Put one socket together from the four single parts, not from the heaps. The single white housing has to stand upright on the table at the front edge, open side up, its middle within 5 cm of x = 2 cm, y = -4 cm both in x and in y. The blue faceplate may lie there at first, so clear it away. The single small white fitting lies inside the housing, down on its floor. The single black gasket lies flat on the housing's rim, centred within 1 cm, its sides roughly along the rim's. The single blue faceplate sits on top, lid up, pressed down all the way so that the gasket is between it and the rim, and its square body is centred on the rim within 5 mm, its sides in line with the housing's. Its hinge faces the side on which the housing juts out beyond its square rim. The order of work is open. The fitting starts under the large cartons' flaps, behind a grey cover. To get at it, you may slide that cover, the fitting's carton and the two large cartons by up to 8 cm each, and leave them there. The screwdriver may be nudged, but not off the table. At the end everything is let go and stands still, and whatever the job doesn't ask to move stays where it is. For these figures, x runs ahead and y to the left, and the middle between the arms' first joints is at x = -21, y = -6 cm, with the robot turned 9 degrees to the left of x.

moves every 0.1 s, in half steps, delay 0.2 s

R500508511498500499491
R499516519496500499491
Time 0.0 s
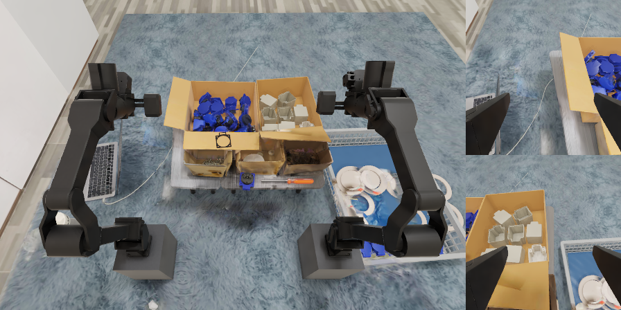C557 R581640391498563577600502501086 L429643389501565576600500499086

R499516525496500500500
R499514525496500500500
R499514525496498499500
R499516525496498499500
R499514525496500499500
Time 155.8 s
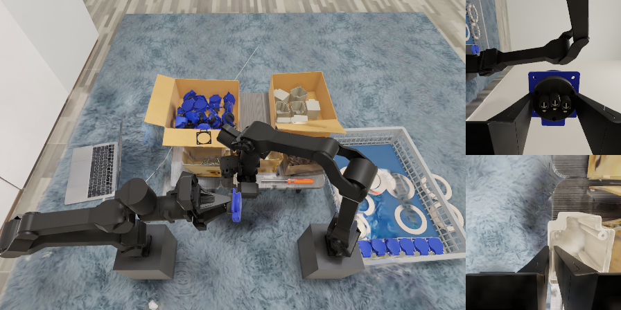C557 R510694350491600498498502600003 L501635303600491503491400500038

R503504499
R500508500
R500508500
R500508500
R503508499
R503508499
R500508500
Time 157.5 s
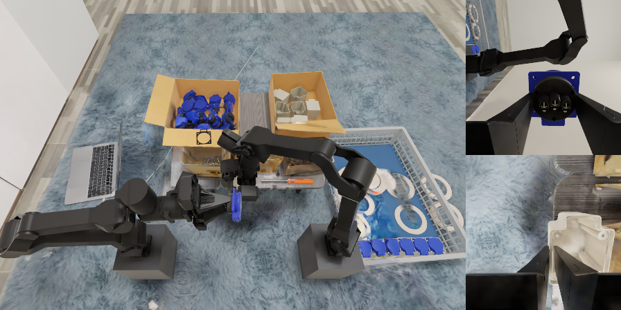C557 R510698350491600499498501600003 L501635303600491503491400500038

hold
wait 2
R500502500500500500514
R500502500500500500512
R501502498500500500508
hold
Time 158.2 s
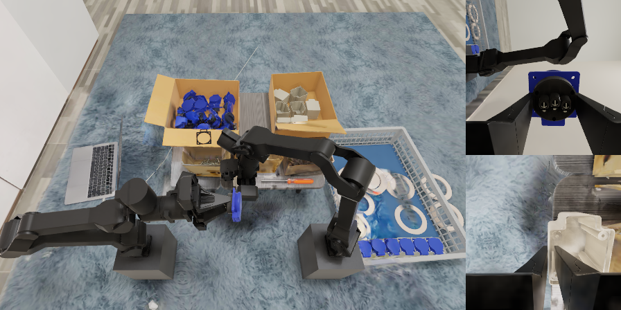C557 R510699350491600498498502600018 L501634303600491503491400500038

hold
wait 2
R499470502
R502440501
R503432503501510503500
R509444505501522503500
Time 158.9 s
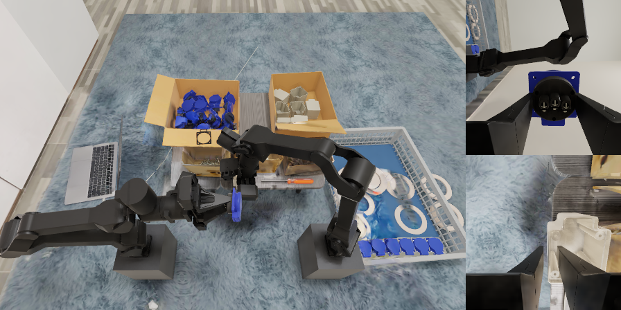C557 R510691350491600499499501600013 L501634303600491503491400500038

R512454507500532504500
R514458507499538504500
R517466511499540504496
R517468513500542504500
R519474518501540503500
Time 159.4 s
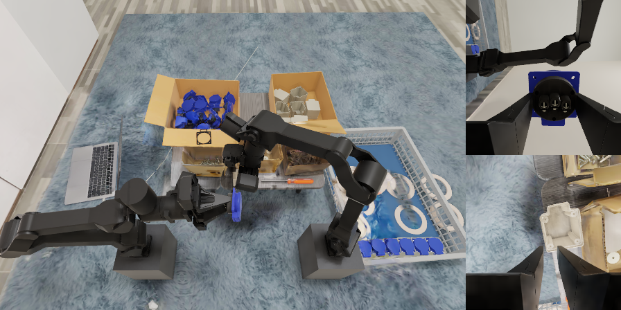C557 R513681352488599502527501596009 L501634303600491503491400500038

R520478520502540501500
R521486523503538497500
R521492523507536494500
R513496516504526495500
R513498516504524495500
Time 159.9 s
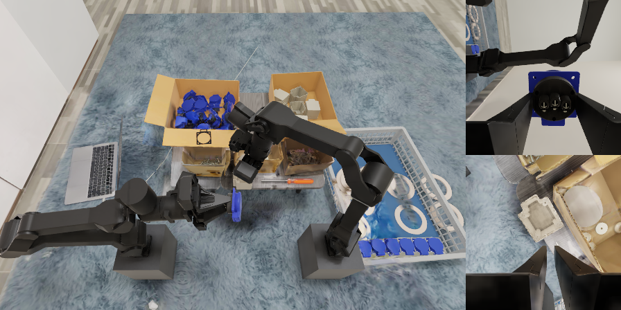C557 R518677356491599509555497584008 L501634303600491503491400500038

R517500519502526494500
R516500521502524494500
R516500521504526495500
R518500521504528495500
R517500519504526495500
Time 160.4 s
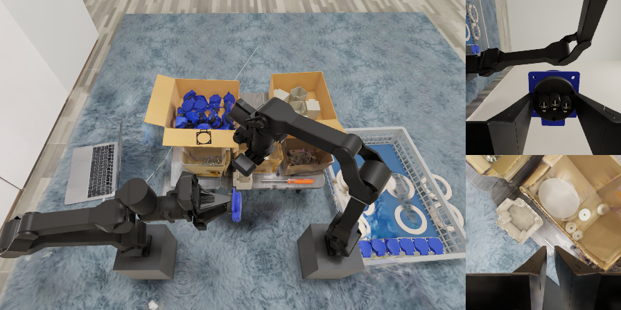C557 R521676361498599513570492571008 L501634303600491503491400500038

R518500521504526495500
R518500521504528495500
R516500521502526494500
R517500519502526494500
R518500521504528495500
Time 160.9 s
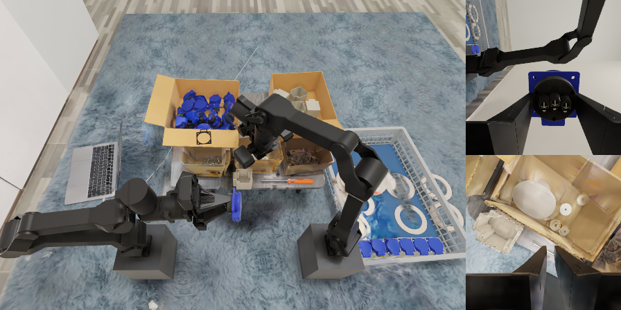C557 R526676366507598517586486550008 L501634303600491503491400500038

R517500519504526495500
R515500518504524495500
R513500516504522495500
R513500517501520496500
R512500515501518496500
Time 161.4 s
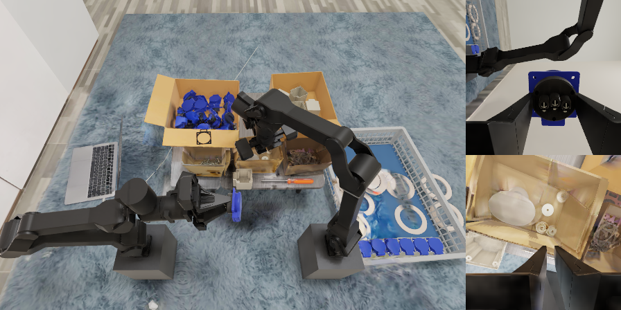C557 R530676370515597518593480531008 L501634303600491503491400500038

R510502512501516496500
R511502510503516497500
R509500510503516497500
R509500512501514496500
R507500509501512498500
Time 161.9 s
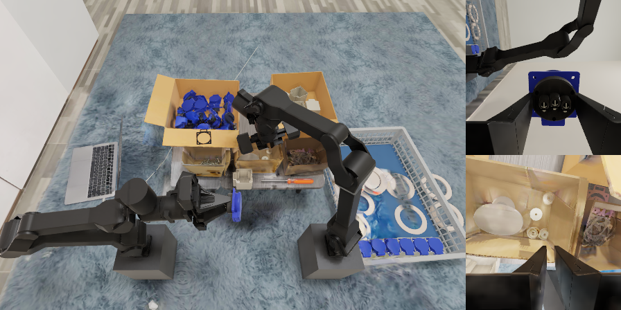C557 R532676373520596518596477518008 L501634303600491503491400500038

R506500507501510498500
R506500507501508498500
R506500507501508498495
R506500507501508498495
R505500508503510499500
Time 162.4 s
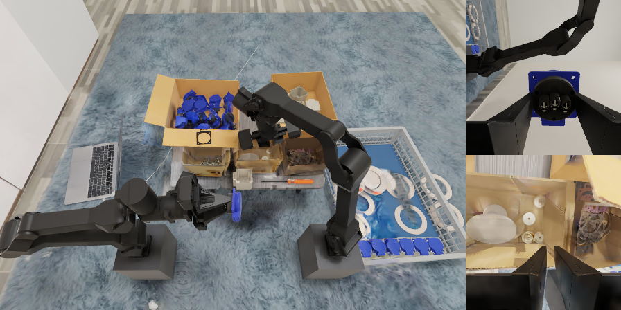C557 R534676375523596516596475510000 L501634303600491503491400500038

R506500507503510499500
R506502507501510498500
R506502507501508498500
R505500508501508498500
R505500508501510498500
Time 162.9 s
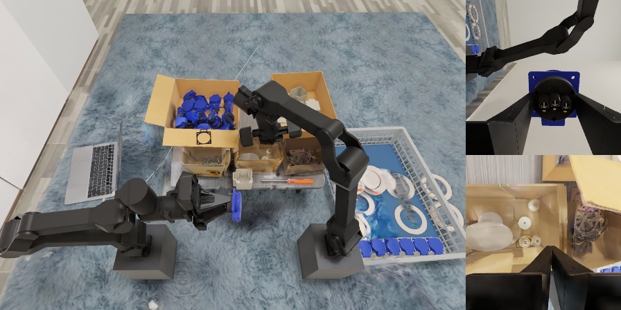C557 R535677377526595516596474502000 L501634303600491503491400500038

R504500506501508498500
hold
hold
hold
hold
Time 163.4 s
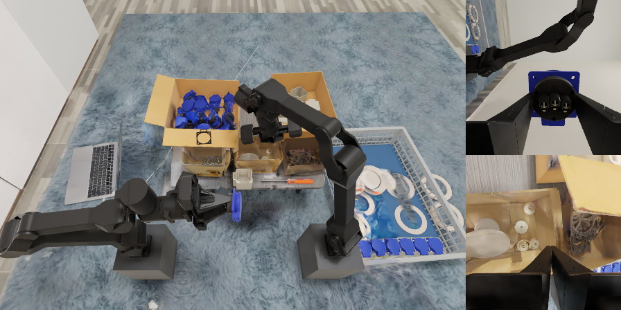C557 R536677378527595515596473498000 L501634303600491503491400500038

R502512501
R506522502
R506530502497500501500
R506530502
R504520501499500504500
R503520499
R500522500497502501500
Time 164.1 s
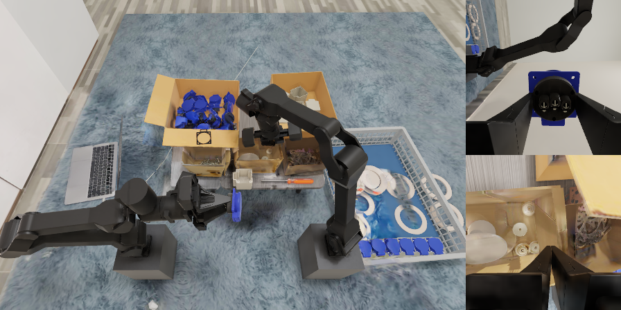C557 R537683378527595514596474497000 L501634303600491503491400500038

R501526498
R501522498
R500518500497500501500
R500514500
R500516500496500499500
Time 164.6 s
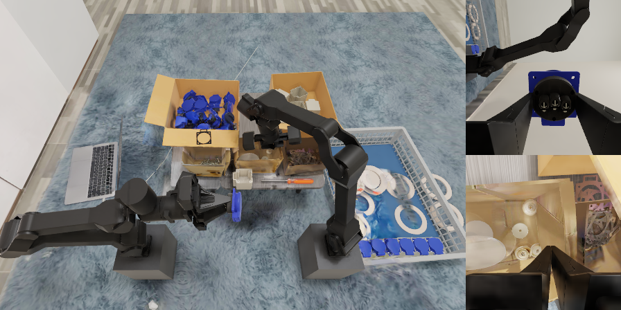C557 R537688378526596513597474497000 L501634303600491503491400500038

R501516498
R501514498
R501512498
R500512500
R500512500497502501500
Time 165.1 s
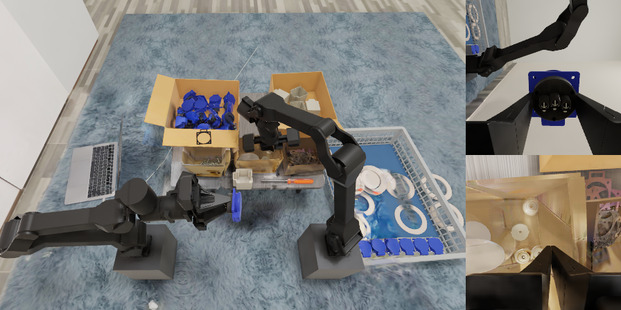C557 R538691378526596511596474497000 L501634303600491503491400500038

R500508500
R501508498
R501508498
R501510498
R501510498
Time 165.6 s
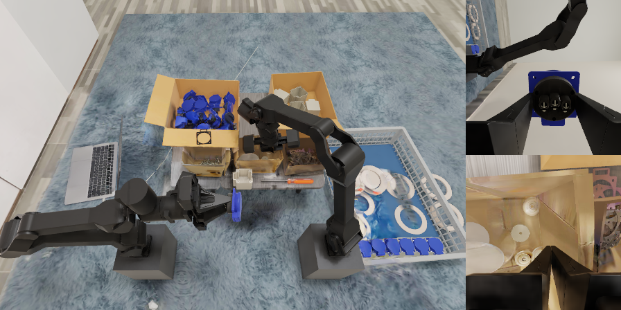C557 R538693378526596510597474497000 L501634303600491503491400500038

R500510500
R500510500498500499500
R500510500
R499510497
R501506498
